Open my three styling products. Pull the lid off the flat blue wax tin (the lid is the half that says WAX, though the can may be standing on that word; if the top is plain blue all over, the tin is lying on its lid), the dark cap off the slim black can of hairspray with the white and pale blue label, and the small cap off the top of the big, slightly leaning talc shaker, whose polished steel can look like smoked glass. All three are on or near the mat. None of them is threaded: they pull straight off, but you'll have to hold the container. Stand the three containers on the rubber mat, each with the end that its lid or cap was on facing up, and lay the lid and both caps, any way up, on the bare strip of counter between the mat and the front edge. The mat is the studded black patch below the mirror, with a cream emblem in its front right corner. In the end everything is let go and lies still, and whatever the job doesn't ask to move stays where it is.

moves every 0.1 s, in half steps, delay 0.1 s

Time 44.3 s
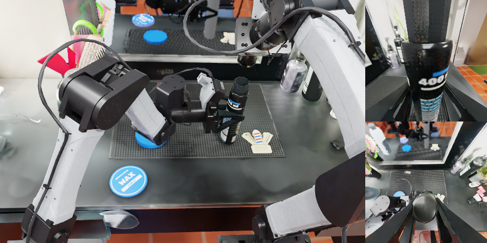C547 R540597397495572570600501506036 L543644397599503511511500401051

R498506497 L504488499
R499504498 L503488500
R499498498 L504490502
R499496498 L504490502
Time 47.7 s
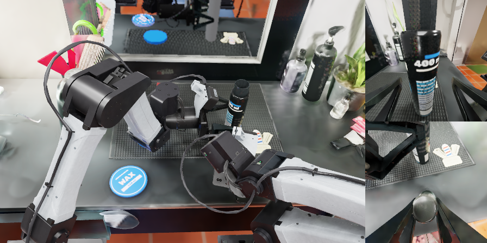C547 R539666365509574567599503484036 L538650395599503510510498400098

R508500504503504495490 L372422473512494499500
R508498504503504495490 L372394463516492500500
R508498504503504495536 L373382455518490501500
R508498504503504495536 L371384456521486501500
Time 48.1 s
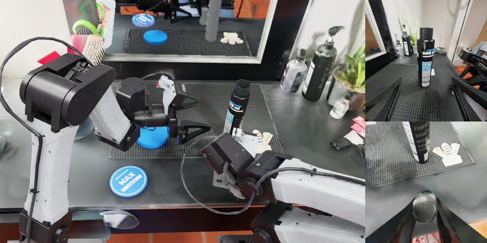C547 R540667365509574567599503484036 L520645393599506514515495401098

R507498502503504495528 L368398459518480504500
R504498502 L365408458518478506500
L362412464519472505500
L360416465522468505500
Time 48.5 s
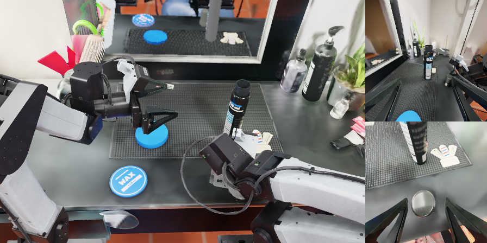C547 R541667365512573568598500483071 L495626388595508529529498404098

R499490498 L358430469521462507500
R498480494 L358440472519460508500
R496456488 L357454477517456509500
R490428490 L356462481515452509500
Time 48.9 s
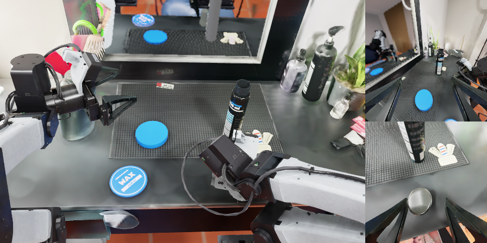C547 R542667363514574566598496483071 L469615385584509553553503415098

R482410496509502511500 L354472483516452510500
R483412498509504511500 L353478481516452513500
R488432497507504509500 L359498479516456513500
R490446500506504511500 L366510478518460516500
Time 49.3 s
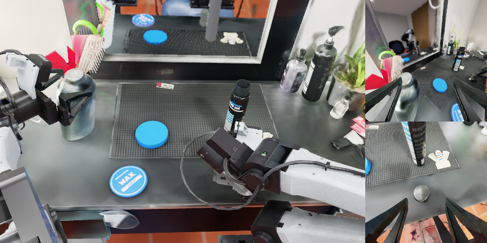C547 R541657361514574566599496484071 L445615384565511575575503434098

R494466502503504508500 L394550482517476515500
R492474503503502508500 L422592485511488511500
R494480502 L463626491507504505500
R494482502 L486634496507514502500
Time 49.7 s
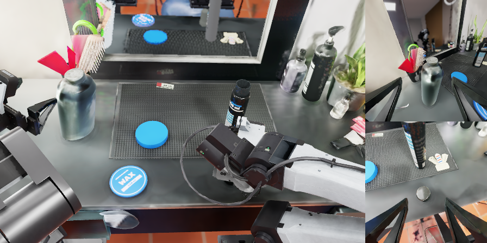C547 R541653361513573567598499482071 L422623383548508588586514452098

R497482502 L508618497506518501500
R497482502 L518600496502518496500
R497486502 L519564495503514500500
R498492501 L518544494502512499500
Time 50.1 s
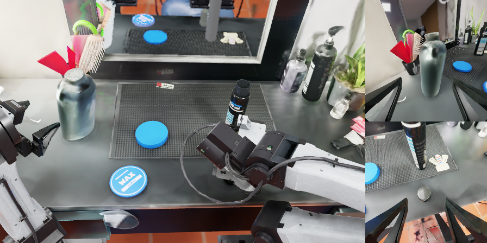C547 R540651361512572568598501482071 L420643384553507584583515447098

L519518492504508502500
L517506492505506503500
L515502490
L515502490
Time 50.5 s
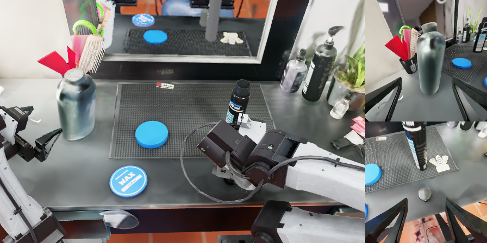C547 R540651361511572568598501482071 L421646385555506583582518445098

L515500490
L515500490
L511498494
L506498495
